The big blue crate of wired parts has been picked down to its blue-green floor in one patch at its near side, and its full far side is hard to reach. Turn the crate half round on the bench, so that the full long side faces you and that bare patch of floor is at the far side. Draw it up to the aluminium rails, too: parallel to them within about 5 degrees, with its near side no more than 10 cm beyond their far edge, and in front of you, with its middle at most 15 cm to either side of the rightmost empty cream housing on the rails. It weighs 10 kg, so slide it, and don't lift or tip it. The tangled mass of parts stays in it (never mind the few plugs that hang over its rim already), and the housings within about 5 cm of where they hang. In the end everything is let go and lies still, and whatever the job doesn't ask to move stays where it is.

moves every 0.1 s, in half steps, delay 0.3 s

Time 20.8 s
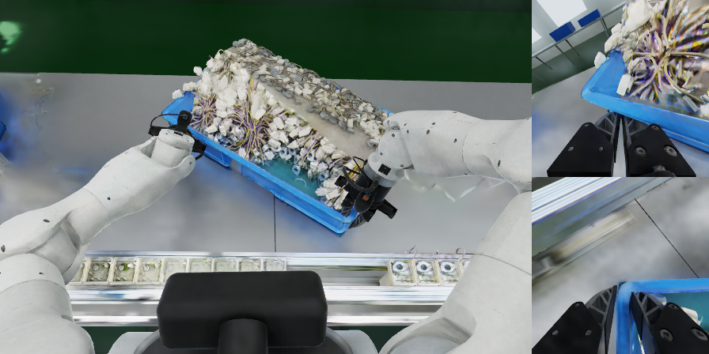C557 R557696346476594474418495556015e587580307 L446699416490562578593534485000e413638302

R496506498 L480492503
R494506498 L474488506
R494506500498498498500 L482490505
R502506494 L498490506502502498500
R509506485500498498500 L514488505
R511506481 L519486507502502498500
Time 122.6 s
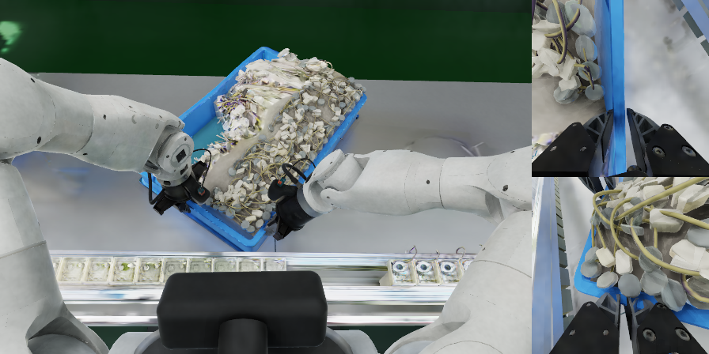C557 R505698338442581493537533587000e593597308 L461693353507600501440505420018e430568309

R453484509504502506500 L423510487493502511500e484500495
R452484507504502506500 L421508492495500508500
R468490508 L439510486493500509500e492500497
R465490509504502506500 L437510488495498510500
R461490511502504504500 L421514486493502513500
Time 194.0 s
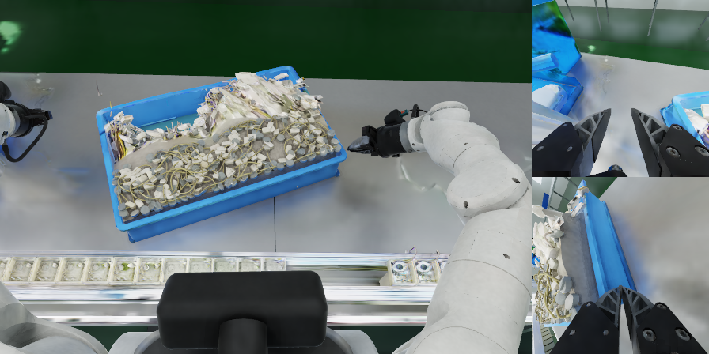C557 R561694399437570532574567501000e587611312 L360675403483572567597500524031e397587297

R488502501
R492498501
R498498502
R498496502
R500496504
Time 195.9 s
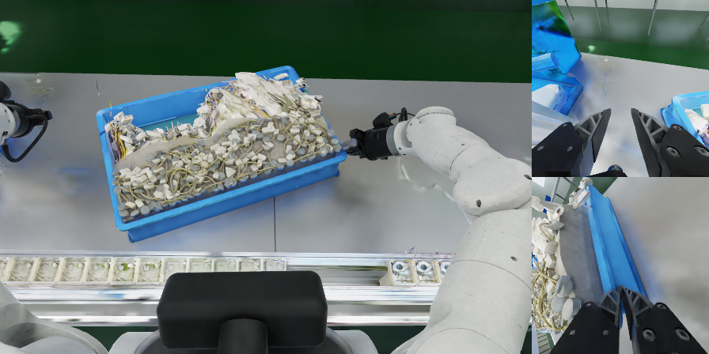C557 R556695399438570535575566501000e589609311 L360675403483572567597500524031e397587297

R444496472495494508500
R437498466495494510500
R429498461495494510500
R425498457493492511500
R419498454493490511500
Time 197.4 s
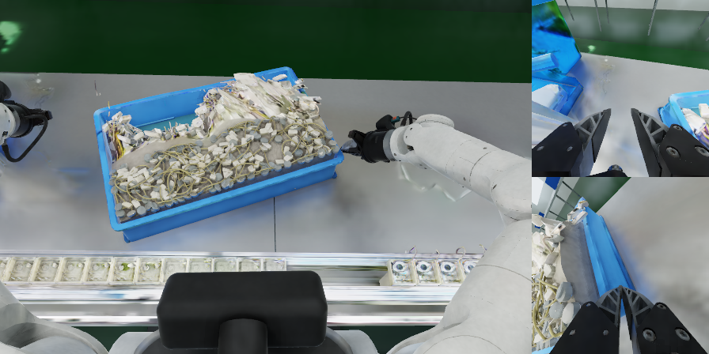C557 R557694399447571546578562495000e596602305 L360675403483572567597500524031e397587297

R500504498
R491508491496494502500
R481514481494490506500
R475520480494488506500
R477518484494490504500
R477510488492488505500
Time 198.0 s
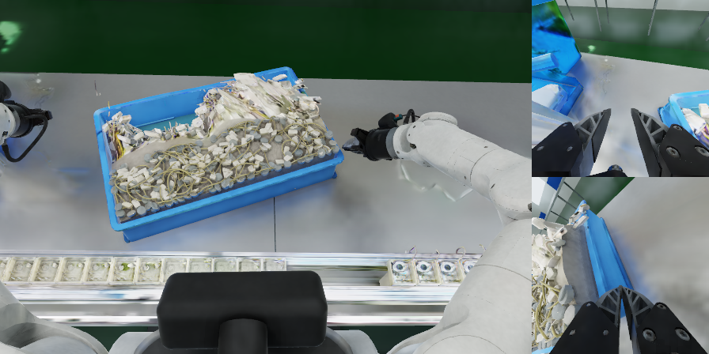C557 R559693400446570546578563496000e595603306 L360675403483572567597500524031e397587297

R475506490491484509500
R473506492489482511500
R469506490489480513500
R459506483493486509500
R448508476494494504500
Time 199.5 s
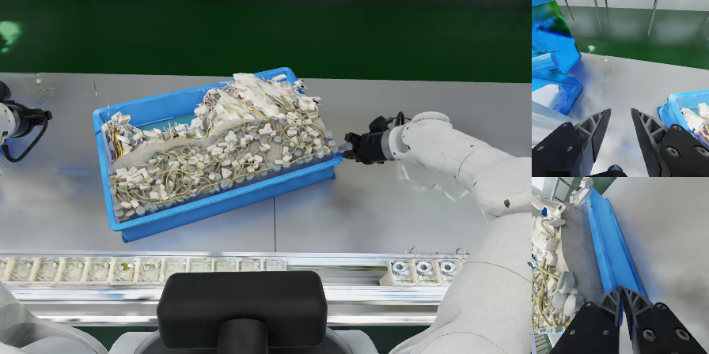C557 R556695397440570538576565500000e592605308 L360675403483572567597500524031e397587297

R351500406485484521500e508480493
R386494424489486517500
R328500392482480525500e504482496
R378494418487484517500
R330500394482478525500e500484500
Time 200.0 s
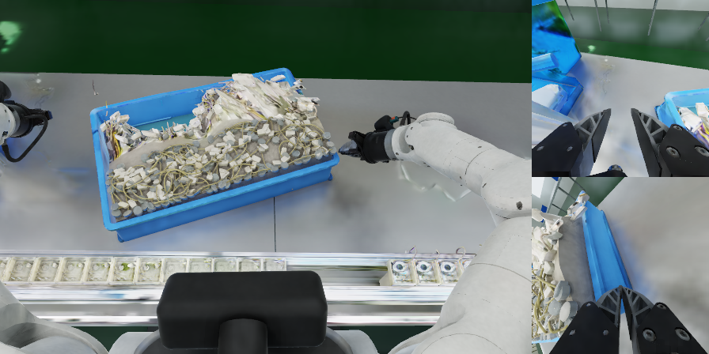C557 R551695394441570540576565497000e595604307 L360675403483572567597500524031e397587297

R500500500500500500500
R500500500500500500500
R521494515
R527496516504504496500
R502502498
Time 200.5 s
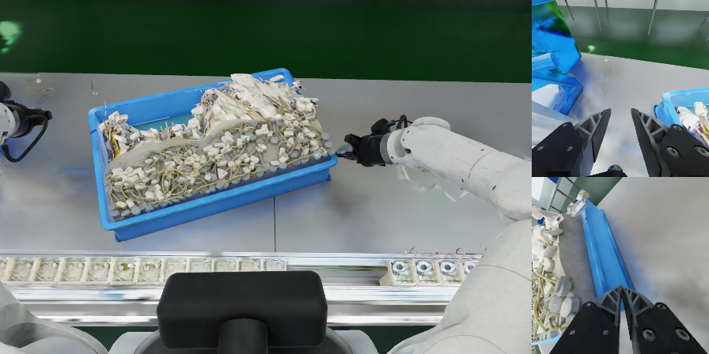C557 R554695395444571543577564496000e596603305 L360675403483572567597500524031e397587297

hold
hold
hold
hold
hold
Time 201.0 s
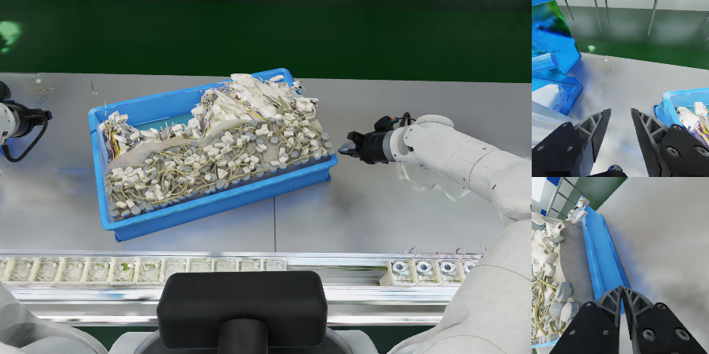C557 R557694397445571545578563496000e596603305 L360675403483572567597500524031e397587297

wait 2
L508500493496500498500
L515500489494500498500
L544498473482498495500
L571502455467496492500
L593498449463494489500
L598502441459494487500
L602508439459494487500
L600512443461494487500
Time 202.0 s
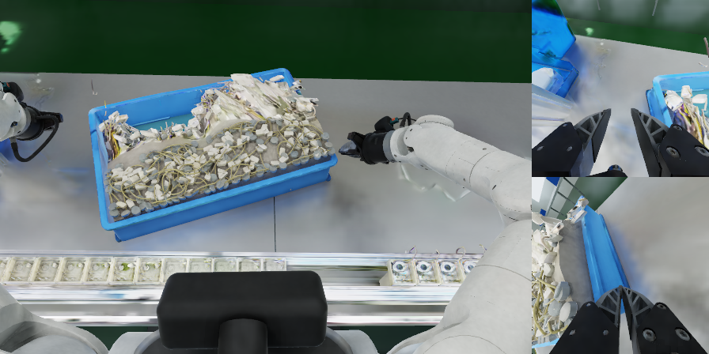C557 R557694397445571545578563496000e596603305 L370676395485584552596500527031e399582297

L592518445463496489500
L583522450465496488500
L554518466475498492500
L525510484488498497500
L508504493
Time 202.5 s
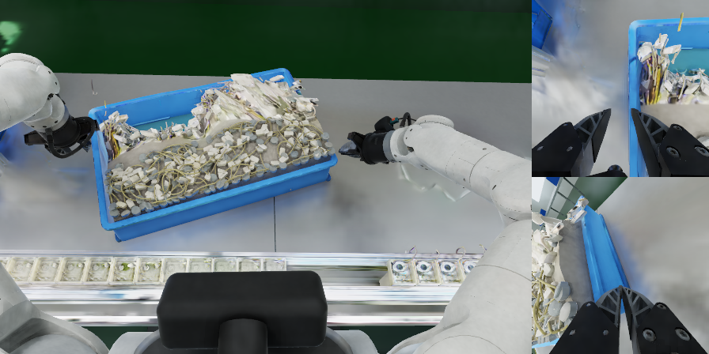C557 R557694397445571545578563496000e596603305 L395679379495598518594499533031e406576301

hold
hold
hold
R496502498496496504500 L498506500
R492502497492490507500 L498510500500500502500
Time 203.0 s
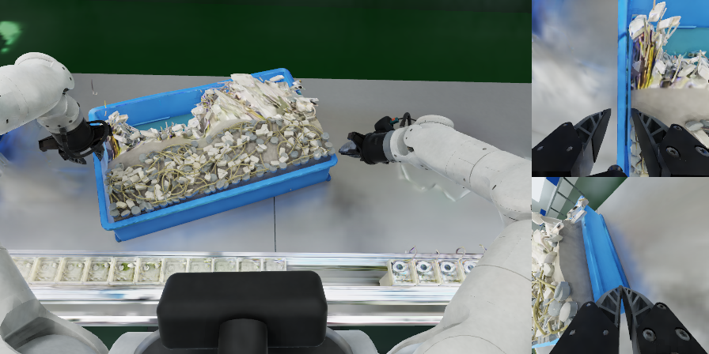C557 R557694397445571545578563496000e596603306 L401681376498600509594499534031e410577304

R486506495492490507500 L498524502
R477506494493490509500 L498534502
R473506492494492504500 L498540502e488532505
R475506494 L500538504e486534505
R475502494 L502532504502500500482
R480498497 L500524504500500500482
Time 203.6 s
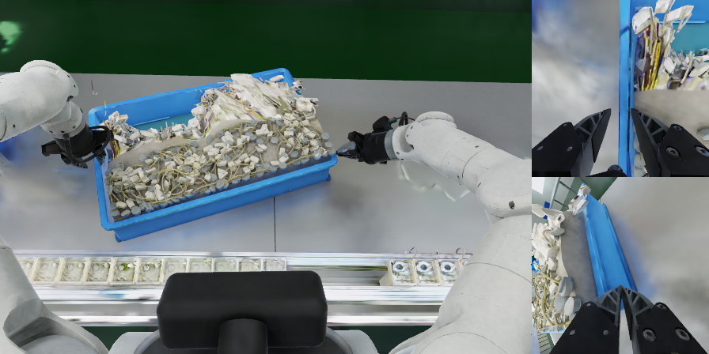C557 R555695396439570537574567497000e593605308 L400686376496600509594500534031e410579305

R488496501 L500514502500500500490
R490496501 L498508500
R494496502 L498504498e488510495
R496496502 L498504498e488510495
R496496502 L498504498
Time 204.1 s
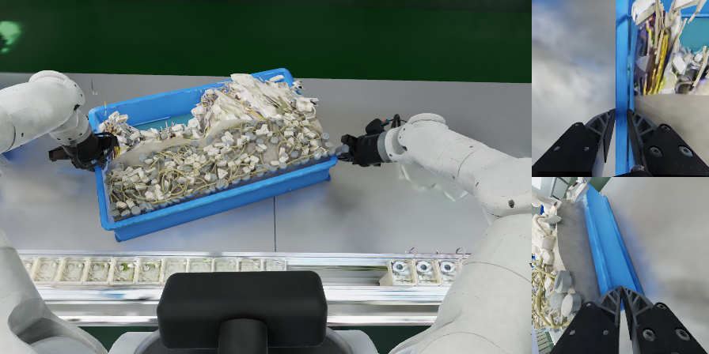C557 R551696394438571535575566498000e593605308 L400692377497599510594500534015e409585306

R496496502
hold
hold
hold
hold
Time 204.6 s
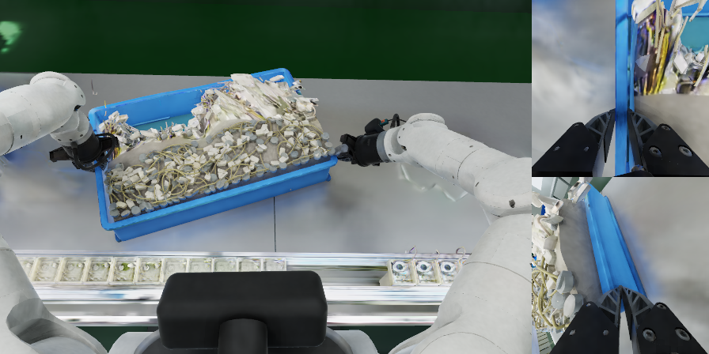C557 R550696394438570536574567498000e593605308 L401693377496599510594500534014e407586306

L500500500
R498500500 L502500500
R492500497 L494502498
R485498493500502502500 L488502495
R481498491 L485502493
R475498490 L481502491e483512491
R467498484 L475504490e481514489
R456496479 L471504490
R448496474498496504500 L463504489
R440496468496496506500 L459504487
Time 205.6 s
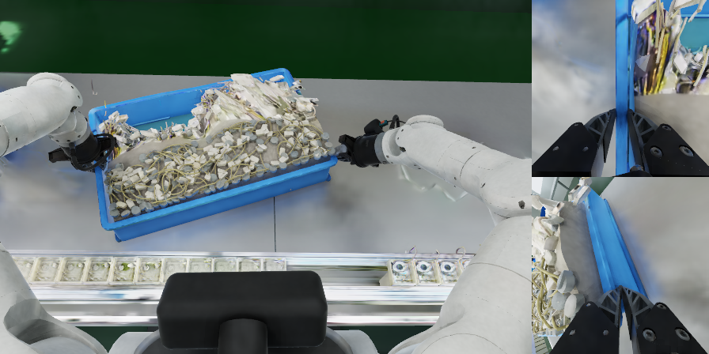C557 R550696394440571538575566497000e594604307 L400693377498599511594498533016e406586305

R442496468497494508500 L461504489
R442496468497494508500 L463504489498500504500
R441496466496494506500 L465504490
R437496462494494506500 L461504489500500504500
R433496461495494508500 L459504489
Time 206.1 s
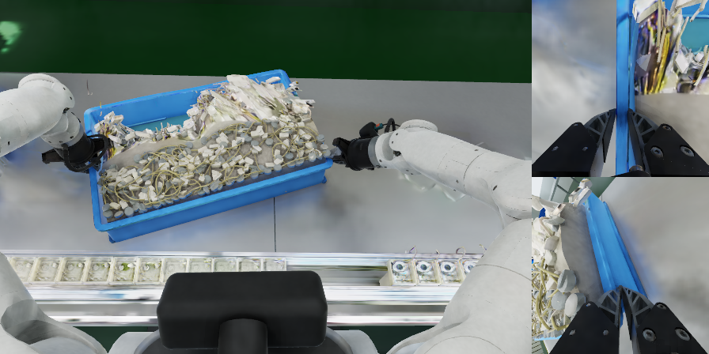C557 R546695392442571541576565495000e596602305 L397693376499599511594498533016e404588303

R433496461497492508500 L459502489498500504500
R435496462497494508500 L463502489
R435494462495494508500 L465502490500502504500
R433494461495492508500 L465504490
R431494459497492508500 L465502490e504496502
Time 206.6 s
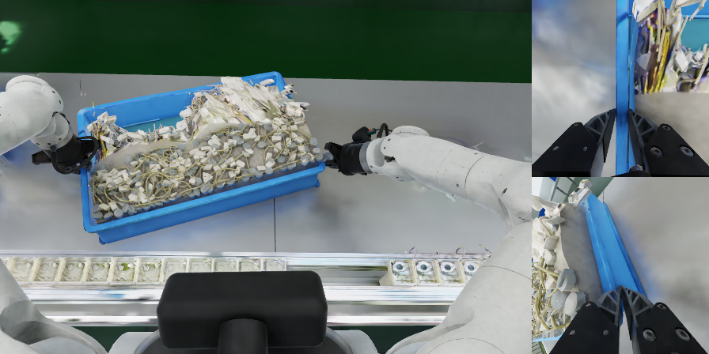C557 R541696389444571543576564493000e598600304 L391693375499599511595497531016e402588302

R431494459497492508500 L465502490e506494506
R429494459495492508500 L465500490498502504500
R429494459495492508500 L465500492
R419492454495492508500 L465500492
R420492451495490508500 L457500493500500504500
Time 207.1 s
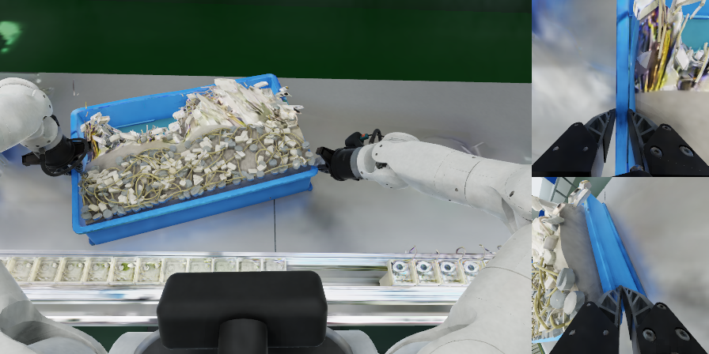C557 R536696385445571543576564492000e598599303 L386693374499599512596498529015e401588301

R423492453497490510500 L461502493
R429492461497492508500 L470502494500502502500e508496505
R442492468497492508500 L480502495e513492509
R441492466497490508500 L475498494
R437492462497490508500 L474498494
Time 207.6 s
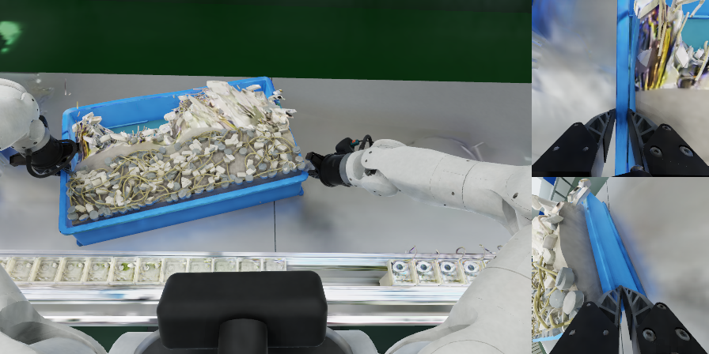C557 R530696381446571545576564490000e599599303 L380693373499599513596497528015e400589301

R437492464497490508500 L474498494
R439492464497490508500 L474500494
R439492464497490508500 L475500494500502502500
R439492464497490508500 L474502494e509498507
R443492466496490506500 L475502494e511496509
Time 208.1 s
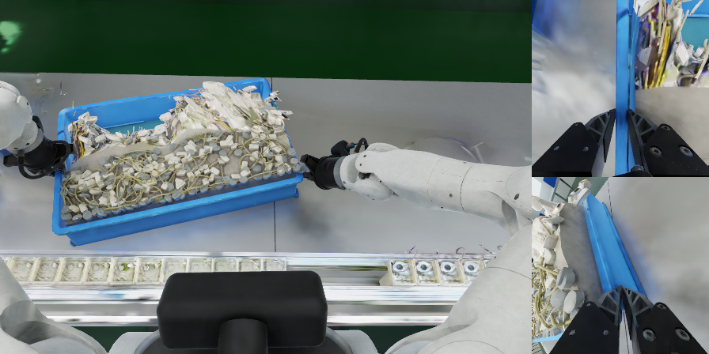C557 R527696379446571546575565489000e598599303 L377693373499599513596497527015e402589302

R443492466496488506500 L475500492
R444494468497488508500 L475500492
R446494468497490508500e498510504 L475500494
R446494468496490506500e498510502 L477500494
R450494467497490508500 L477502494
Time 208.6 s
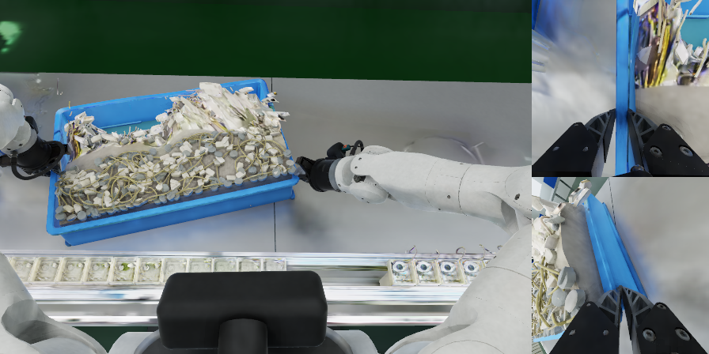C557 R524695378446571546575565488000e598599303 L374693373500599514597497525015e403589303

R454494469497490508500 L481502491e509498507
R456494471496490506500 L481502491e511498509
R454494469496490506500 L477502490498502504500
R454494469496490506500 L477502492
R454494469496490506500 L475502492
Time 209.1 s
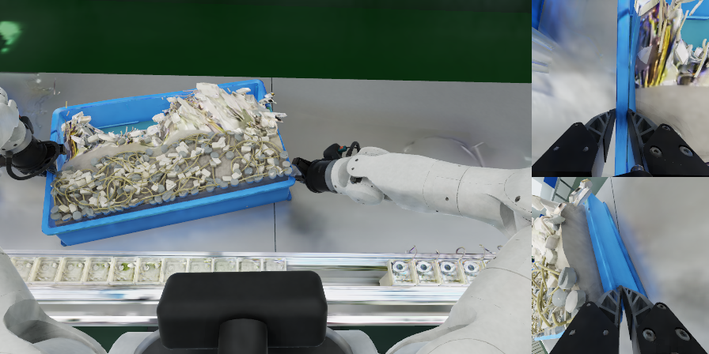C557 R522695377446571546575565488000e599600303 L372693373500599514597496526015e403590304

R454494469496490506500 L475500490
R454494469496492506500 L475500490
R454494471496492506500 L475502490e509500507
R454496471496490506500 L473502490e511502509
R456496471496490506500 L473502490496500506500
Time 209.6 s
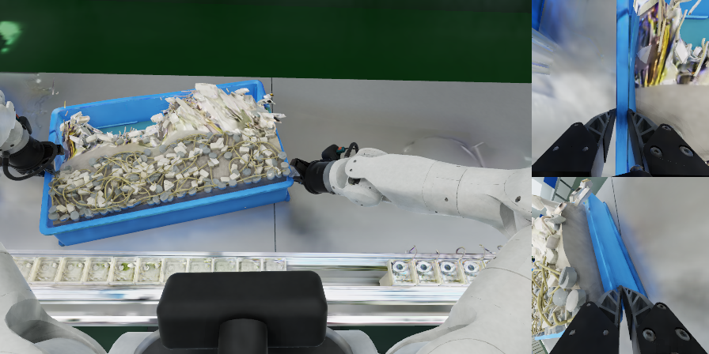C557 R521695376446571546575565488000e599600303 L371693373501599514597496524015e404590304

R456496471496490506500 L475502490496500506500
R458496473496490506500 L477500490498500506500
R458496473496490506500e498510502 L479500491498500506500
R458496471496490506500e498512502 L479502489498500506500
R460496471496490506500 L479502491
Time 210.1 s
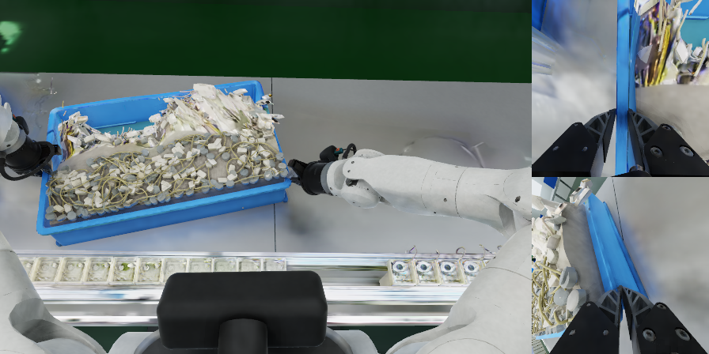C557 R520695375446570546575565488000e598600303 L369693372501599514597496524016e405590306

R462496473496490506500 L481502489e506502506
R462496473498490506500 L481502489
R462496473498490506500 L479502489496500504500
R500500500500500500500 L500500500500500500500
hold
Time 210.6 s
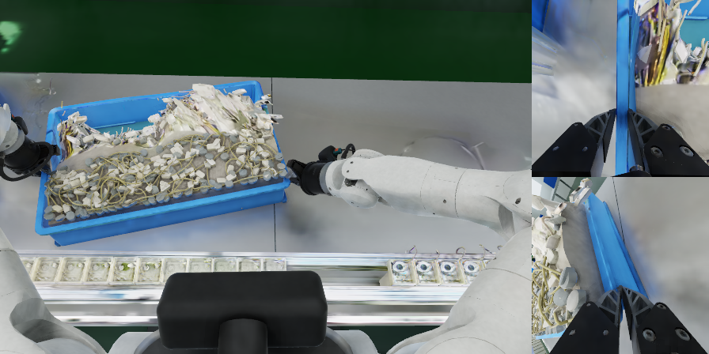C557 R519695375446571546575565488000e599601303 L369693372501599515597496524016e406590306

R496500496 L500498498
R496500496
R494500496
R494500496
R496500496
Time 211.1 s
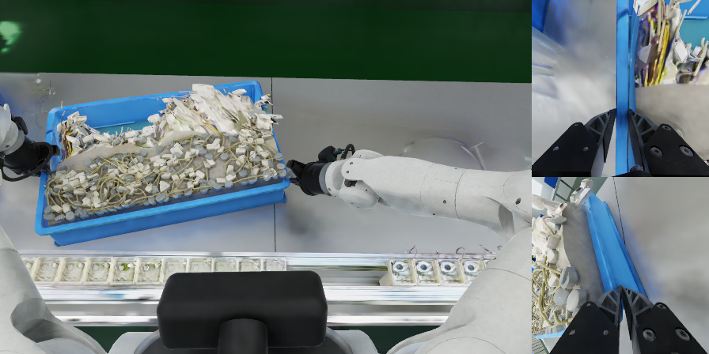C557 R519695375446570546575565488000e599601303 L369693372500599515597496524015e406590306

R496500496
R496500496
R496500496
R496500498
R496500498
R502500500 L502498502500500500507
R508500503 L506498506500500500507
R516496505 L508488505
R525494506 L510480505
R559478508 L505454514506500500500
R589466506502500496500 L502432522512498501500
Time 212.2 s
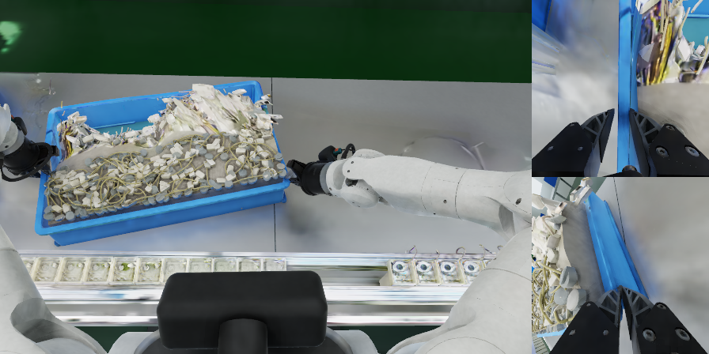C557 R519695375445570545574566488000e600601301 L368692372499599514597497524021e406588306

R599462507504500494500 L493450575531496510510e514470499
R594464503503498492500 L486480619547494517510e517504515
R602464495501494488500 L483500624543498519506
R612462494503490486500 L482502620539500515500
R626458497505490486500 L487500599529502510500
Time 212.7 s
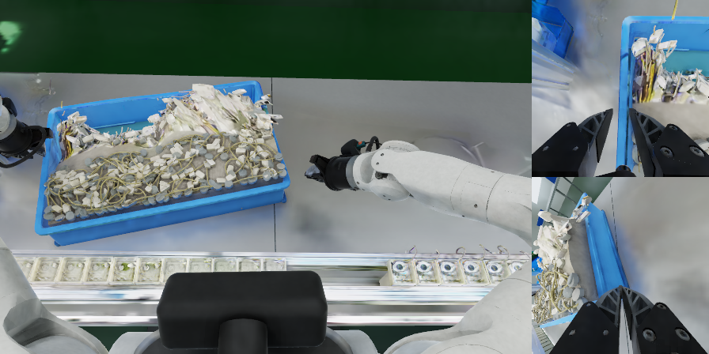C557 R533689374445572543577564491000e606598294 L366682383493595530596499527028e407584305

R634456495505490484500 L487500577519504509500
R636454492505490484500 L494498551515504509500
R634452493505490486500 L502500530515506507500
R634454493507490483500 L507500510515506507500
R632456491507490483500 L510500497515506509500
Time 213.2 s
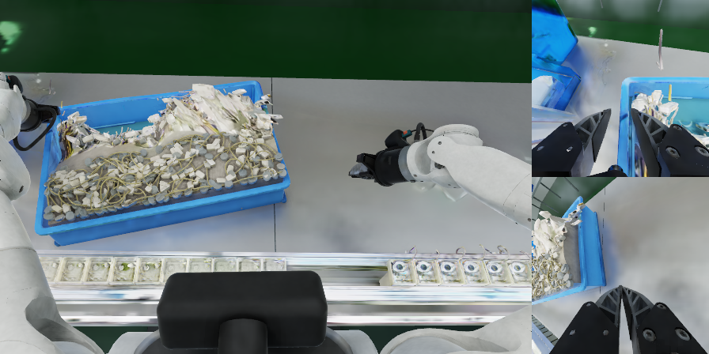C557 R563678369450579535585552505000e614596279 L359681408480581555596506526031e410596310

R630456489507490485500 L515500487515506509500
R630456489509490485500 L519500481515506509500e480458477
R619460488509490485500 L518502477515506509500e480466477
R611462488507490487500 L525502480514506505500
R578476493505494492500 L519502485508506503500
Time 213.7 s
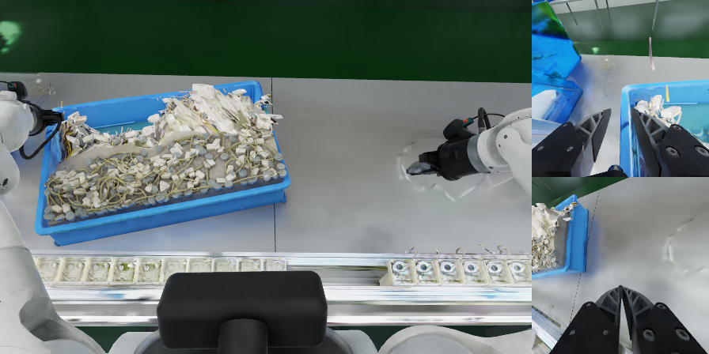C557 R592669365456584532590540518000e618597269 L359681407475571566597513523031e409592309

R546486499504498494500 L511500491506504502500
R520496499e498486502 L508498499
R512500501e498488502 L508500501
R507492508 L506498504
R506494506 L506498504
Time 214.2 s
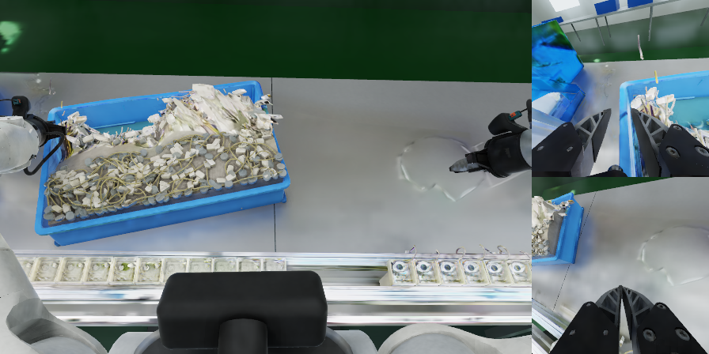C557 R610663362460586532591532526000e618597267 L362681403474564573597516520031e406586305

R508500501 L506498504
R506500502 L506498504
R504502500 L504498504
L504498504
hold
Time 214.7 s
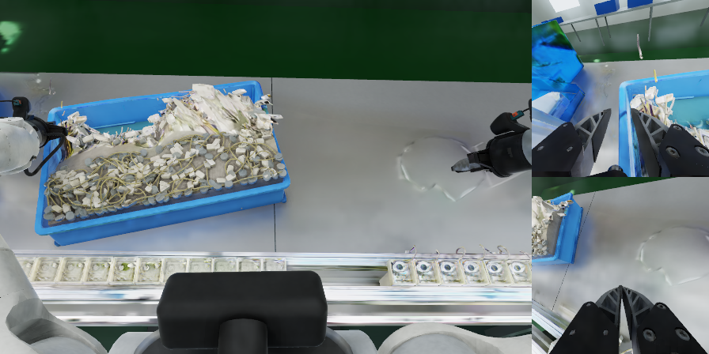C557 R611662362461586532591531527000e618595267 L362682403474564573597516520031e406586305

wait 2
L494504504
L487510509
L479524518
L478534526498498500500
L482538531
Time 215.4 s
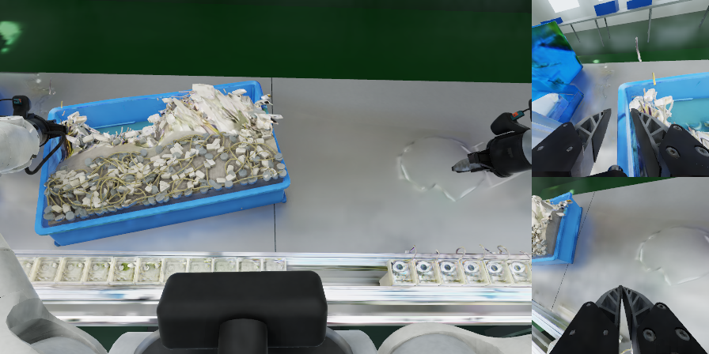C557 R611662362461586532591531526000e618595267 L362682405475563573597515520031e406589306

L488538535
L492532527500500502482
L493526519500500502482
L495518510498500500490
L488512503
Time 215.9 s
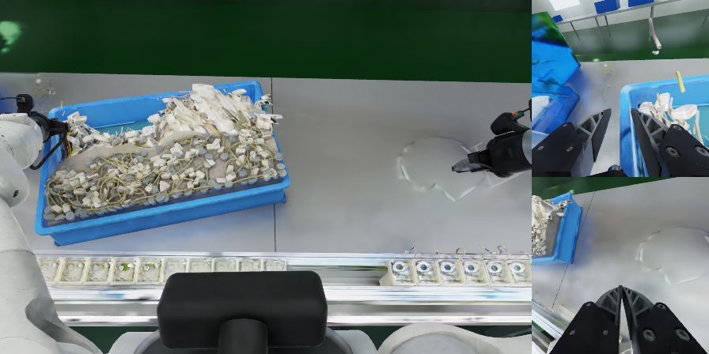C557 R611662362461586532591531526000e618595267 L358689413475563573597515520024e408602309

L490506499
L490504495
L490504495
L490504495
L489502493
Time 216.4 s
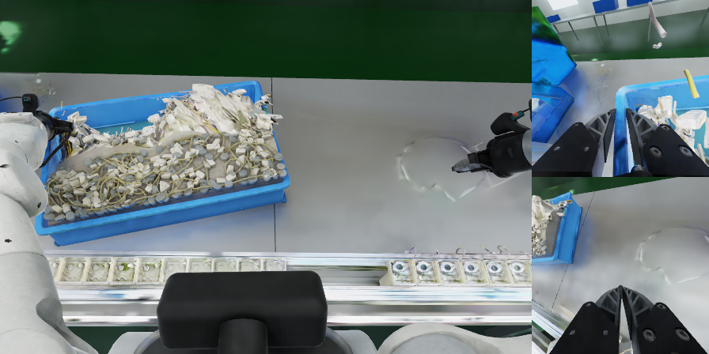C557 R611662362461586532591531526000e618595267 L358691415476564573597515520015e410609310

L491502493
L491502493
L490502495
L492502495
L496502496
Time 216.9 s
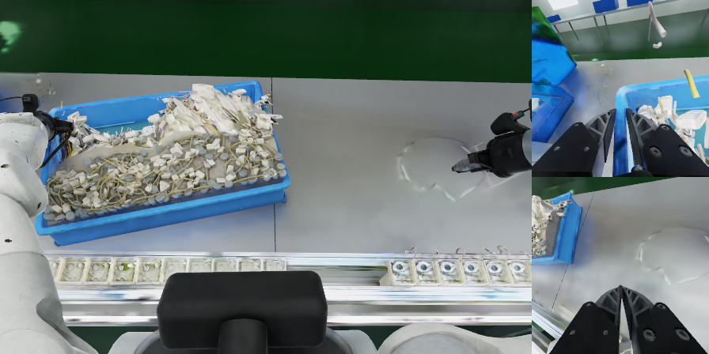C557 R611662362461586532591531526000e618595267 L358691415475564573597515520015e410609310

L502502500
L516504505
L529506508500502498500
L531504508
L529500510502504496500
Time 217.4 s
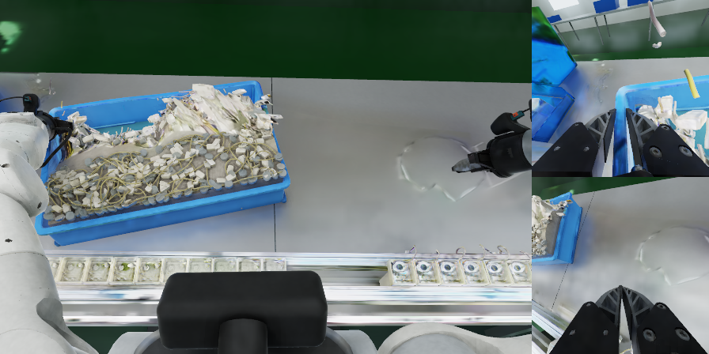C557 R611662362461586532591531526000e618595267 L359691415474564573597516521015e410609310

L537502513500506496500
L549502517500508494500
L560502520499510490500
L564504522499510490500
L572504525501510488507
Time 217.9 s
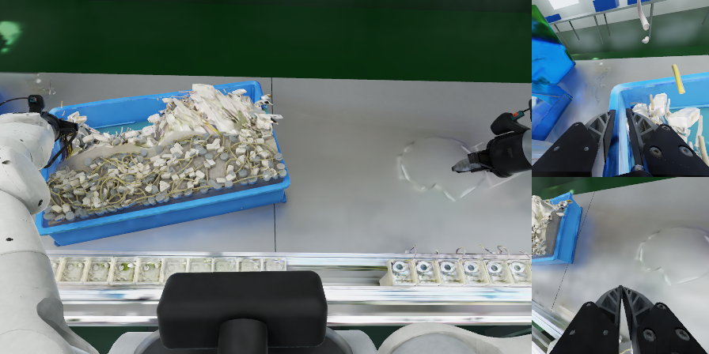C557 R611662362461586532591531526000e618595267 L361692415474564572597516520016e411608311

L582504526501512486500
L590504530499514484500
L596504531499516484500
L617506538499518480500e519494513
L623506537499518480500e521490513
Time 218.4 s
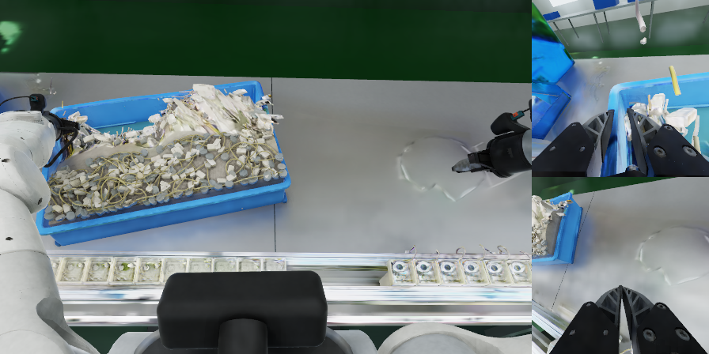C557 R611662362461586532591531526000e618595267 L362692415475566571597515520018e411607311

L647508544498522476500e525486516
L629502539500518478500
L660508545500522474500e527482516
L653504543502522476500e525478516
L654500545502522478500e527478518
